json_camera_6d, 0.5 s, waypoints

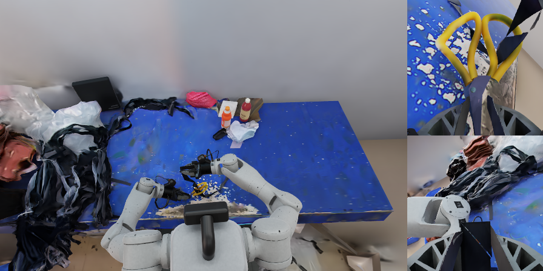R -115 180 1169, -97 12 22, 13 -49 86, 32. L -87 349 1284, 88 27 40, 34 23 -91, 22. Camera 1305, -2 -57 -82
{"right": {"position": [-0.115, 0.180, 1.169], "rotation": [-0.215, -0.863, -0.458, 0.134, -0.490, 0.861], "gripper": 0.032}, "left": {"position": [-0.087, 0.349, 1.284], "rotation": [0.338, -0.935, -0.105, 0.341, 0.226, -0.913], "gripper": 0.022}}

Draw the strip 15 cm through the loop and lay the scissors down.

{"right": {"position": [-0.131, 0.181, 1.218], "rotation": [-0.262, -0.891, -0.370, 0.304, -0.440, 0.845], "gripper": 0.000}, "left": {"position": [-0.098, 0.352, 1.286], "rotation": [0.411, -0.907, -0.093, 0.449, 0.290, -0.845], "gripper": 0.000}}
